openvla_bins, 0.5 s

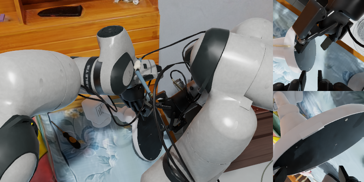R 55 114 1090, -79 56 25, 60 78 15, 89. L 18 81 1012, 25 66 71, 75 33 -57, 24. Camera 915, 0 -73 -68

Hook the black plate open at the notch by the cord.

130 135 132 128 128 128 255 128 128 128 128 128 128 70
